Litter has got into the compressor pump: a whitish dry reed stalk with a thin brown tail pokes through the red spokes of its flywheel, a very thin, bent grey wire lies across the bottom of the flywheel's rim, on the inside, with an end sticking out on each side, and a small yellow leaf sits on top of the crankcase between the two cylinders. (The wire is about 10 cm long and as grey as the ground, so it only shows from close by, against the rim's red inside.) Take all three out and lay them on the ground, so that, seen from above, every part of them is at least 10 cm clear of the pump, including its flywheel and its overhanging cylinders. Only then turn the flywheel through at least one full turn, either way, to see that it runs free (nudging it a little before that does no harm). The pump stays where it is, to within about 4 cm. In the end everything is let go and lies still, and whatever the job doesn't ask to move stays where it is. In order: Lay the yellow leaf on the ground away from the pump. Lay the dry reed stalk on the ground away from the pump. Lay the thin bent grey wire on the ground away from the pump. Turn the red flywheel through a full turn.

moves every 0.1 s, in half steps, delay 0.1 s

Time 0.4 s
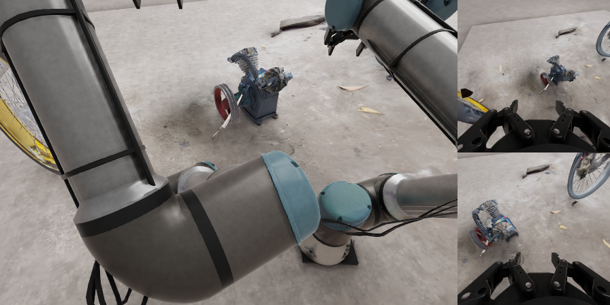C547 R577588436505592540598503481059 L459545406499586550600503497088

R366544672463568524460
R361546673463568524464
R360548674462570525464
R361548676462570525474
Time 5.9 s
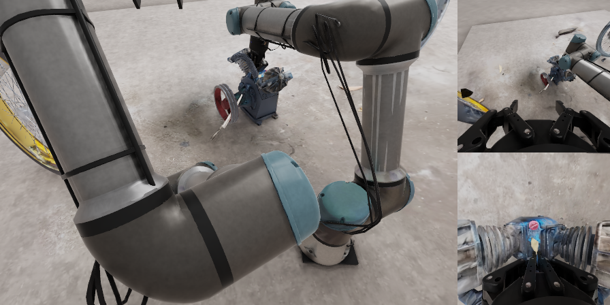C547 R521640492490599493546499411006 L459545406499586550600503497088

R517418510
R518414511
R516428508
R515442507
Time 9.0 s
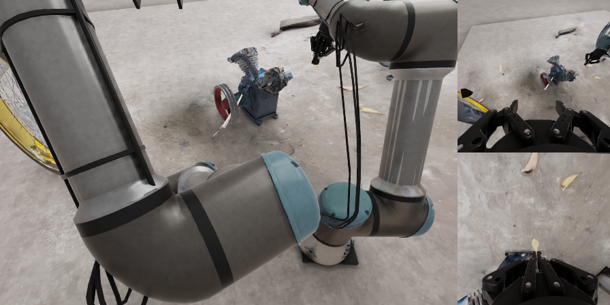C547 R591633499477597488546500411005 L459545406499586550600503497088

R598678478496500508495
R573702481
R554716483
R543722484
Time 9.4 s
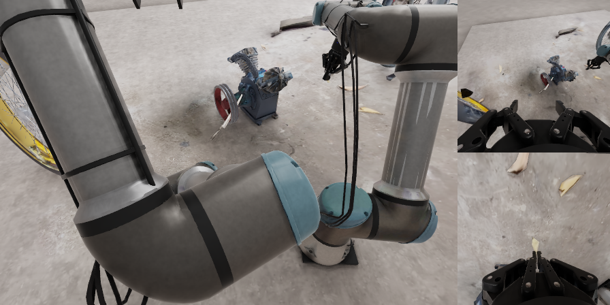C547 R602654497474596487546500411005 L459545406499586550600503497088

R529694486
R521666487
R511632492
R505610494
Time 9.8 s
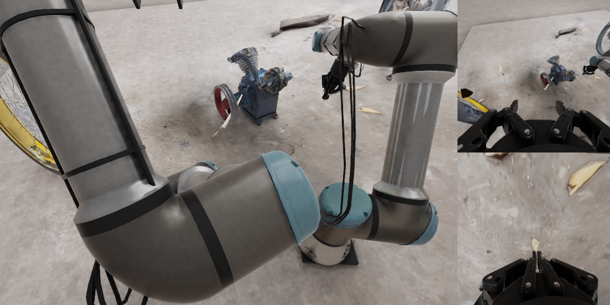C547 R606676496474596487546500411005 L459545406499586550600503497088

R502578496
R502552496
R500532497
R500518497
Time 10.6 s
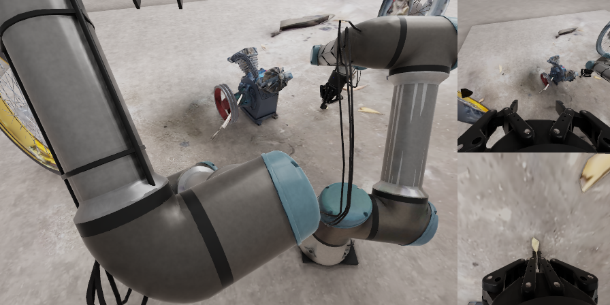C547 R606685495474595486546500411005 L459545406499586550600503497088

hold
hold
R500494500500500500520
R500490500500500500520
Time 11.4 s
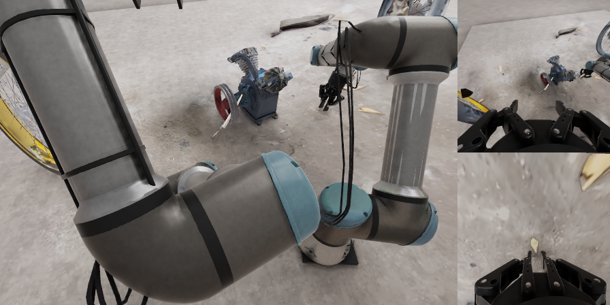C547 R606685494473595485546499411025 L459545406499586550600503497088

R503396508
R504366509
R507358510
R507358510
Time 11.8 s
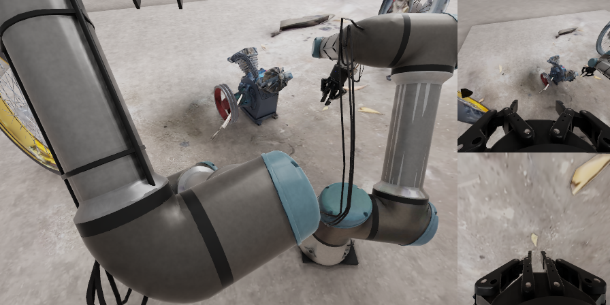C547 R607674495474595486546499411025 L459545406499586550600503497088

R508382507
R506406505
R505436504
R502458503
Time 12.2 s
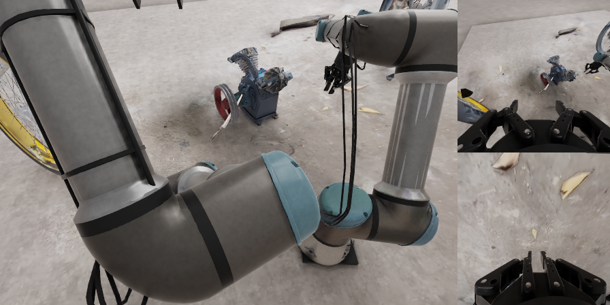C547 R607661496474595486546499411025 L459545406499586550600503497088

R502474503
R501482502
R501488502
R501494502
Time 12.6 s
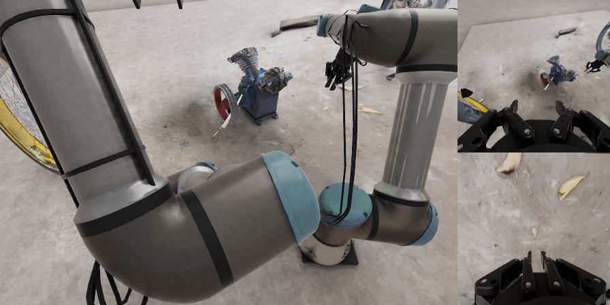C547 R608658496474596486546500411025 L459545406499586550600503497088

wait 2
R500504500
R500504500
R500504500
R499504498
R499504498
R499504498
hold
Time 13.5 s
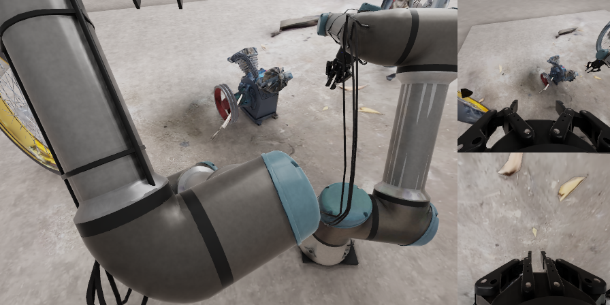C547 R608657496474596487546500411025 L459545406499586550600503497088

hold
hold
L508550521502512499460
L517602540505524496460
L525650561506536495460
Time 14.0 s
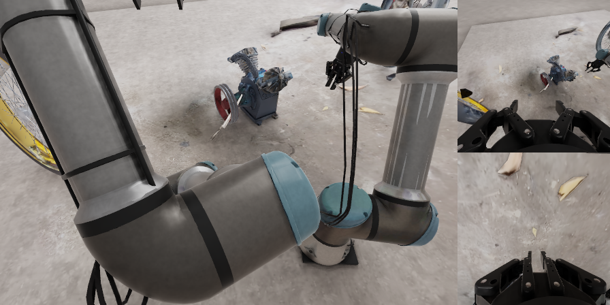C547 R608658496474596486546500411025 L460548407501586551600503494088

L530682572508542494490
L532698578510546493461
L534706581511548495477
L534710581511548495489
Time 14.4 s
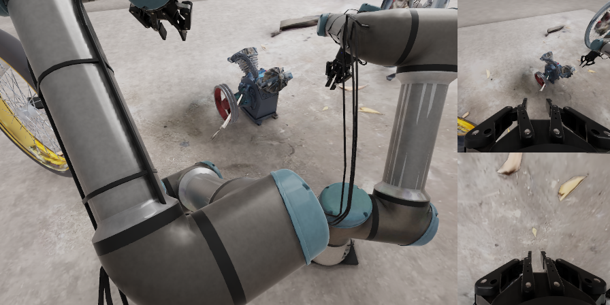C547 R608658496474596486546500411025 L463570416512584552597500477048

L536712583511550495489
L537714582510550493500
L537714582510550493500
L536714580510550493500
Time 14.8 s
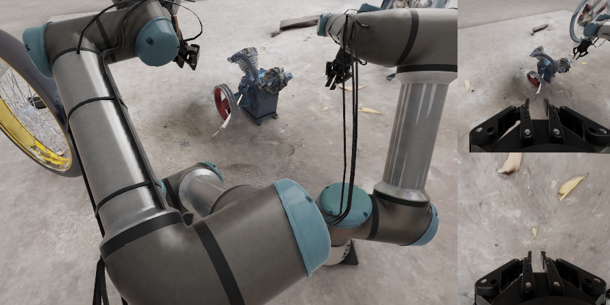C547 R608658496474596486546500411025 L467595426525582552591500457037

L538714579510550493500
L538712579510550493500
L539712578508548494500
L541706574508542494500
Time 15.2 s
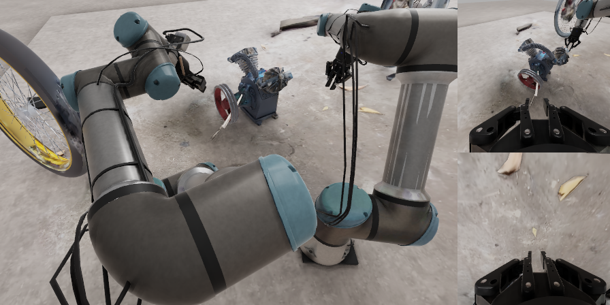C547 R608658496474596486546500411025 L471620436538579549580499440037

L543700570506536495500
L546684563505526496500
L548668556503518498500
L546640546502510499500
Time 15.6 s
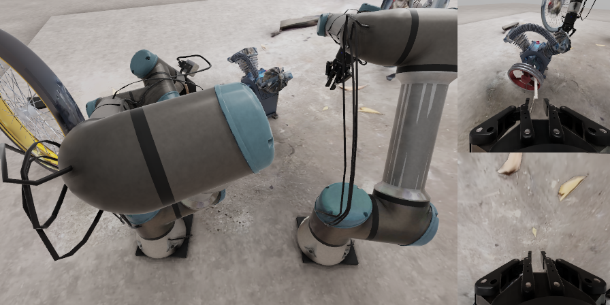C547 R608658496474596486546500411025 L476644445545577545571500429037

L540618538
L530588528
L523566521
L515542511
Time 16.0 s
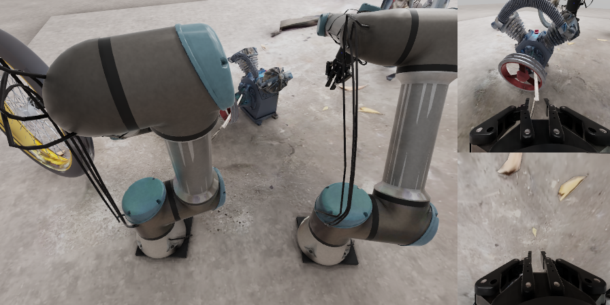C547 R608658496474596486546500411025 L480657450547577544569500428037

L509526506
L504514502
L503508500
L502504499
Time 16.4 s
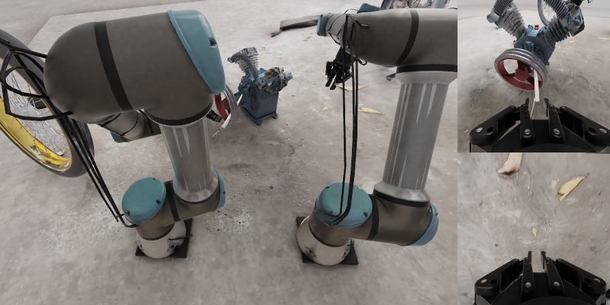C547 R608658496474596486546500411025 L481660451547577544569500428037

hold
hold
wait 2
L513522511500496500500
L527544520500490500500
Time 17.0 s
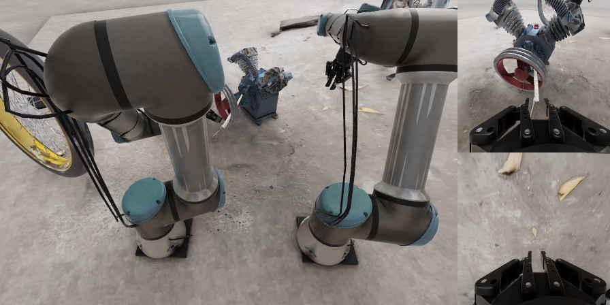C547 R608658496474596486546500411025 L481660451547577544569500428037

L538564529501486502500
L548576535501484502500
L545570534503486500500
L540562531502490499500
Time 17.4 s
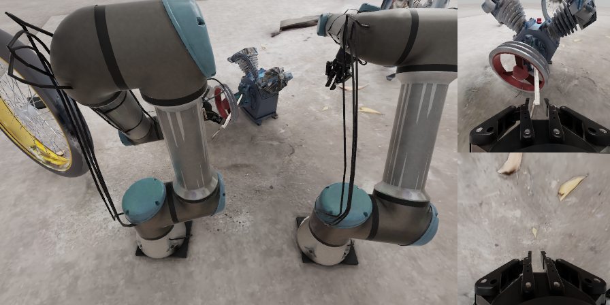C547 R608658496474596486546500411025 L486668454544577547573500432037

L532552526502492499500
L526542526
L519530519500498500464
L512518513500500500464
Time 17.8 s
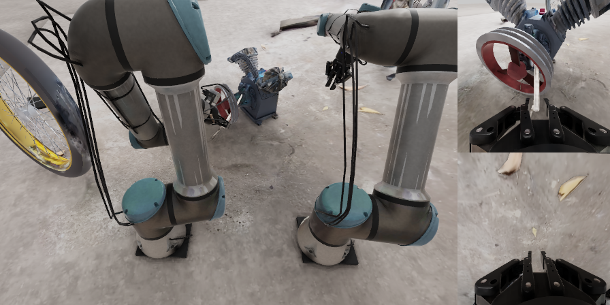C547 R608658496474596486546500411025 L490674457543576548575500434037

L506510508500500500464
L502504506
L501500504500500500476
L500500503500500500484
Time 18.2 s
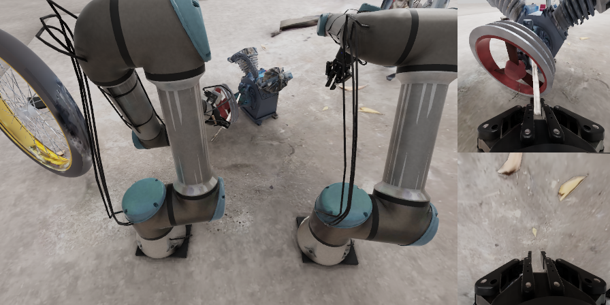C547 R608658496474596486546500411025 L491675458543577548575500434017

L500500503500500500484
L500500503500500500484
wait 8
L491492494495502506490
L482486489487506512490
L469482478481508519490
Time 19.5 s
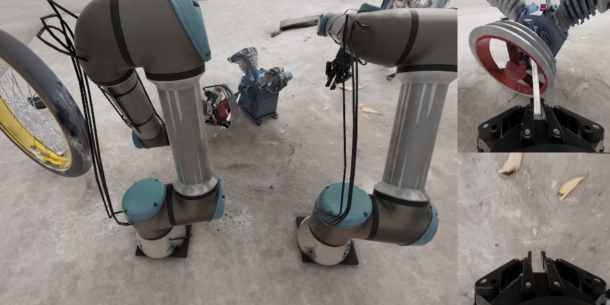C547 R608658496474596486546500411025 L490675458542578547575500433017

L459480471476512522490
L449482463474514526490
L439484458473516527490
L430484452473516527490
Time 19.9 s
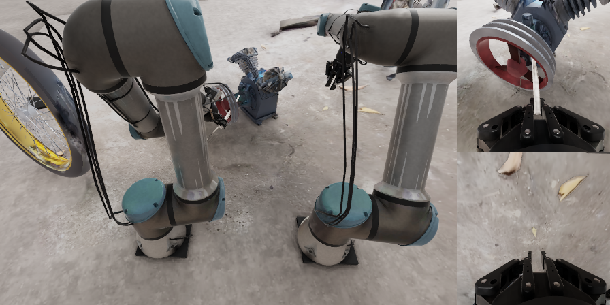C547 R608658496474596486546500411025 L485673454536586537571500430017

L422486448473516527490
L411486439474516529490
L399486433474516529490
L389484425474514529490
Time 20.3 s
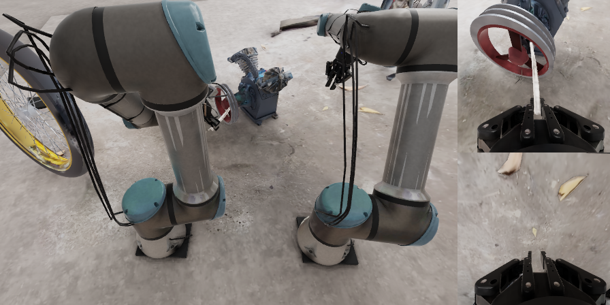C547 R608658496474596486546500411025 L476672448528593525566500425016

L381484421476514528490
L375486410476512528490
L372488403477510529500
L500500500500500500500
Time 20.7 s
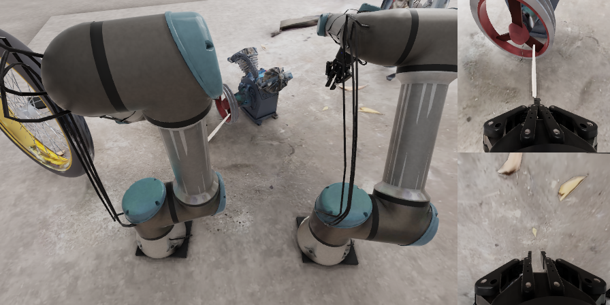C547 R608658496474596486546500411025 L461670439517597514562500422000

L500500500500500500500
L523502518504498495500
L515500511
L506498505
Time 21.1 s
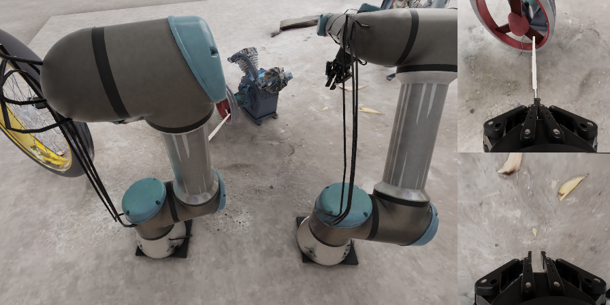C547 R608658496474596486546500411025 L461670438517598514562500422000

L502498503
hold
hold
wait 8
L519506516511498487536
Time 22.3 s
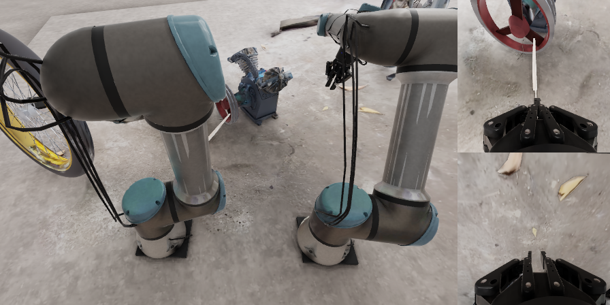C547 R608658496474596486546500411025 L461670439517598514562500422000

L536512533522498472536
L553518546531496460536
L564524555537494453536
L563534553534494458524
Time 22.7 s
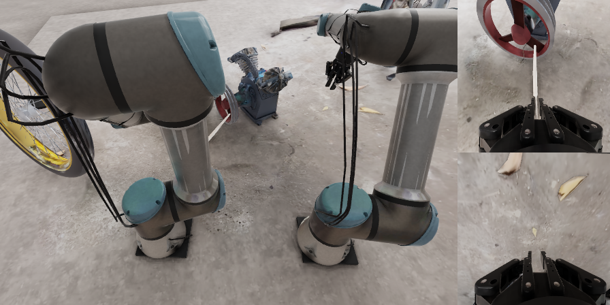C547 R608658496474596486546500411025 L466672443528593523563500423028

L559542551527496466508
L549550541518498477500
L542554534509498486500
L533552525505500494500
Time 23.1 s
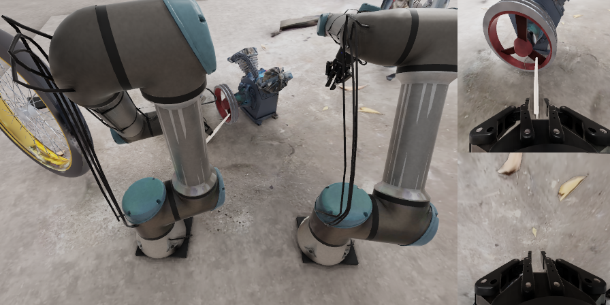C547 R608658496474596486546500411025 L472677449539586534565500424037

L530550520
L521538512502500499464
L515526507500500500464
L508514504500500500464
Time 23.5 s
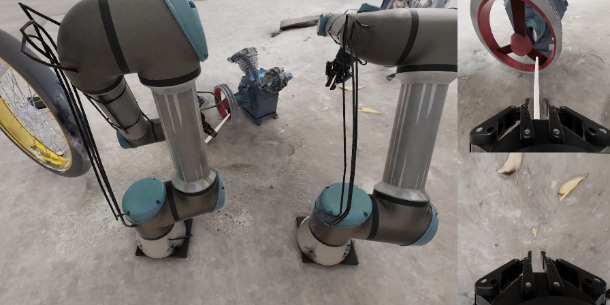C547 R608658496474596486546500411025 L476682451540585535565500424036

L506508501
L503504500499500498476
L500502500500500500488
L500502500499500498488
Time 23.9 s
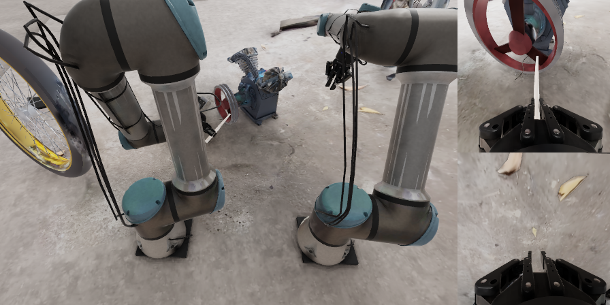C547 R608658496474596486546500411025 L476683452540585535565500424013

L500502500500500500488
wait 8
L491490491495500504490
L484480485490498507490
L466474468483498515490
L450470455479500523490
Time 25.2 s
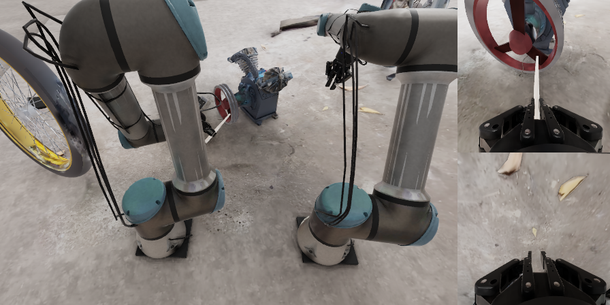C547 R608658496474596486546500411025 L475682451539586533565500424013

L427472437474500529490
L408474421469500535490
L394476409467500539490
L387478402465500540490
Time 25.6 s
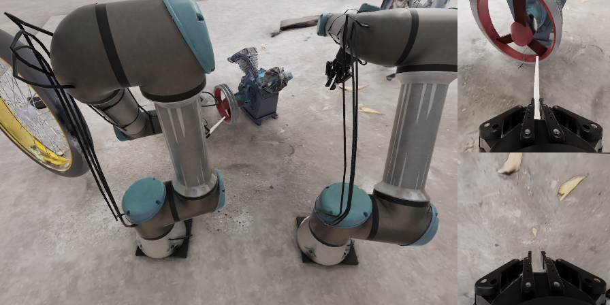C547 R608658496474596486546500411025 L466678443528593523565499424013

L385492400465500540490
L387504402467500539490
L397524409470500534490
L406540418474500529490
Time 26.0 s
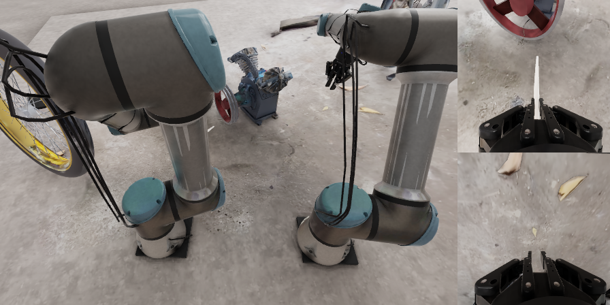C547 R608658496474596486546500411025 L452678432511599510565500424013

L432554438483500520490
L454562457487500512490
L474550474493500508490
L487534485
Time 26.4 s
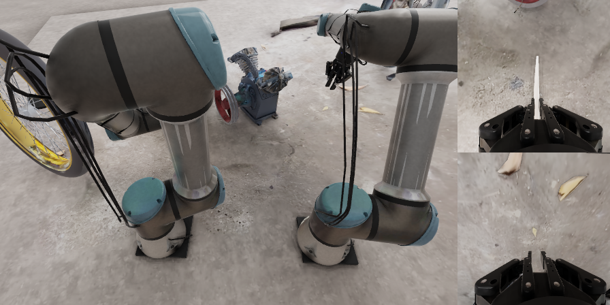C547 R608658496474596486546500411025 L445684425503600502565500424013

L494520492
L496510495
L499506496
L499504496
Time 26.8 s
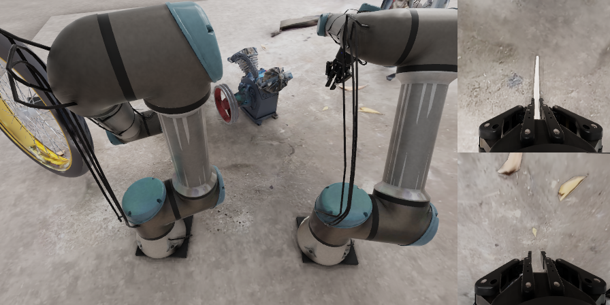C547 R608658496474596486546500411025 L444686424502600502565500424013

hold
hold
hold
hold
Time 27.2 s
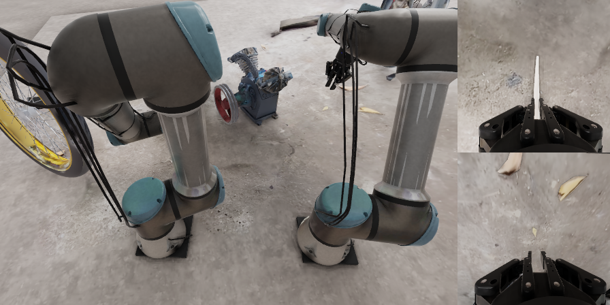C547 R608658496474596486546500411025 L444687424502600501565499424013

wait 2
L501494502500500500520
L501490502500500500520
L501486502500500500520
L500484503500500500520
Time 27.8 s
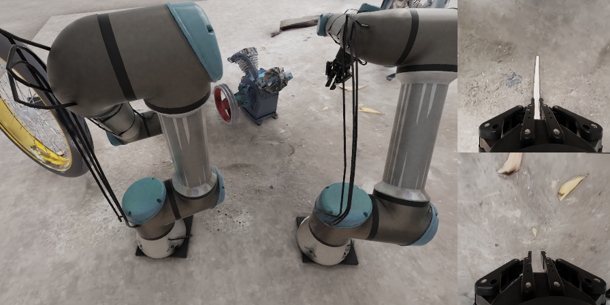C547 R608658496474596486546500411025 L444686424502600501565499424019

L501464504500502500513
L502446506
L533432538506520491500
L561424570511536482500
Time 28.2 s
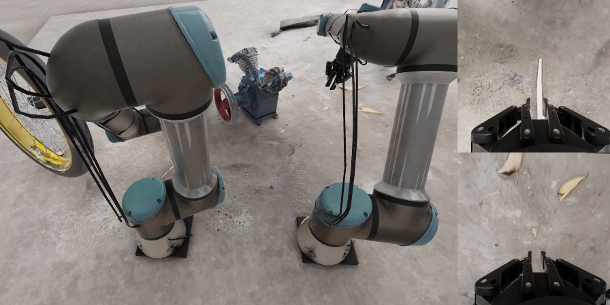C547 R608658496474596486546500411025 L444682424503600501565499424032

L593426608518552470500
L615430634522564462500
L619442656523568451500
L617454667525568442500
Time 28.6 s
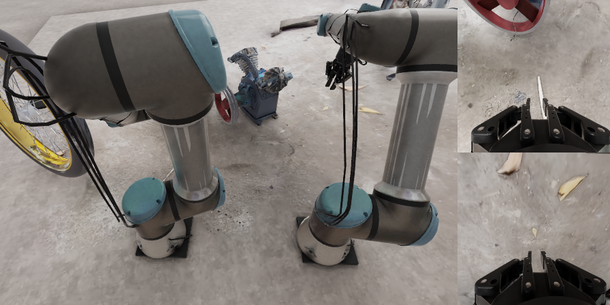C547 R608658496474596486546500411025 L455673437516598506546498411032

L601466669523560436500
L586476665522554432500
L567484647518544437500
L553490630516536444500
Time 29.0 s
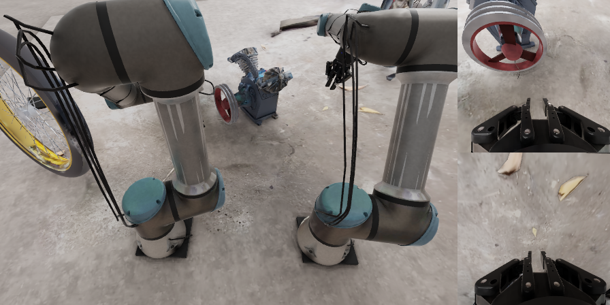C547 R608658496474596486546500411025 L467669457543590507522497402032

L537492599513526456500
L527496574508518467500
L518498549506510478500
L511498529503506488500
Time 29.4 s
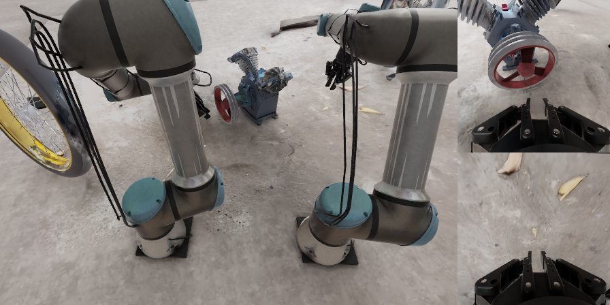C547 R608658496474596486546500411025 L471669468559580506511499401032

L505500516502504493500
L503500508
L501500504
hold
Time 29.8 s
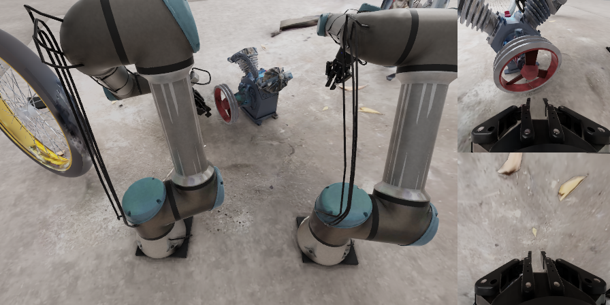C547 R608658496474596486546500411025 L472669470561579506510500400032

hold
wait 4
L514522502
L528544504498498501500
L539560506
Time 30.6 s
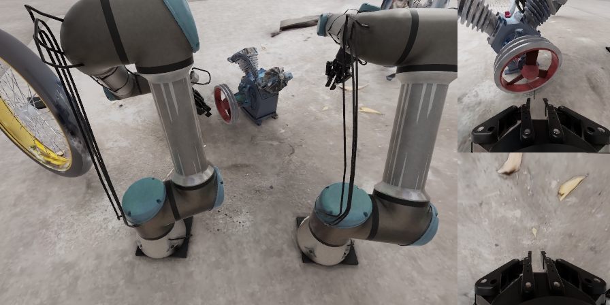C547 R608658496474596486546500411025 L472670471562579506510500400032

L548570505
L545566504
L542558504
L531540502500498500468
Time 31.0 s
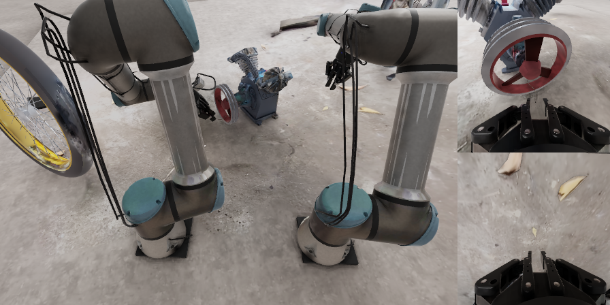C547 R608658496474596486546500411025 L478678471561579506510499401032

L522526499500498500468
L513514498500498500468
L508508497
L504504499500500500480
